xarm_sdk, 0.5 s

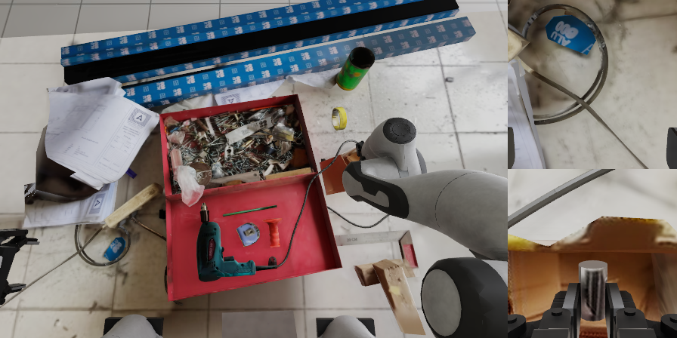R 542 -417 46, 5 -16 -99, -90 -44 2, 14. L 234 463 294, 0 0 -100, -99 11 0, 83. Camera 279 -41 927, 27 0 -96, 0 -100 0
right.set_servo_cartesian([542.0, -416.7, 46.1, 178.6, -9.3, -63.8])
right.set_gripper_position(143)
left.set_servo_cartesian([233.9, 463.1, 294.2, 179.8, -0.3, -96.1])
left.set_gripper_position(835)

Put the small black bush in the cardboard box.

right.set_servo_cartesian([553.0, -421.9, 35.2, 179.8, -9.8, -64.2])
right.set_gripper_position(30)
left.set_servo_cartesian([234.0, 463.1, 294.4, 179.8, -0.3, -96.1])
left.set_gripper_position(836)
